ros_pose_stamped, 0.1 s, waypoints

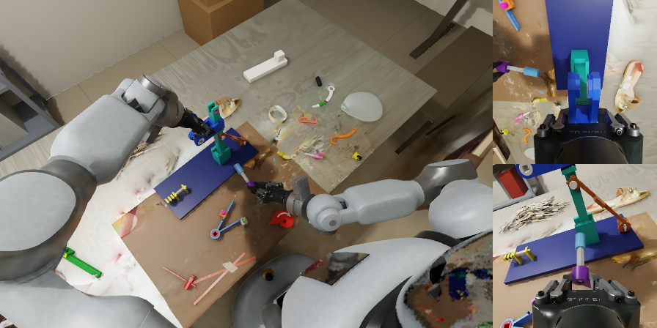R 399 -68 115, 77 26 -58, 9 -95 -31, 28. L 598 -28 256, 8 -50 -86, 98 18 -1, 42. Camera 138 129 960, 36 -24 -90, -55 -83 0
right_pose: {position: {x: 0.3991, y: -0.0679, z: 0.1155}, orientation: {x: -0.889, y: 0.027, z: -0.429, w: 0.159}}
right_gripper: {position: 0.0282}
left_pose: {position: {x: 0.5980, y: -0.0281, z: 0.2559}, orientation: {x: 0.616, y: 0.744, z: -0.171, w: 0.197}}
left_gripper: {position: 0.0420}

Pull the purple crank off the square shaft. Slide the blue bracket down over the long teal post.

right_pose: {position: {x: 0.3995, y: -0.0675, z: 0.1164}, orientation: {x: -0.889, y: 0.027, z: -0.429, w: 0.157}}
right_gripper: {position: 0.0000}
left_pose: {position: {x: 0.5980, y: -0.0281, z: 0.2514}, orientation: {x: 0.617, y: 0.744, z: -0.166, w: 0.194}}
left_gripper: {position: 0.0000}
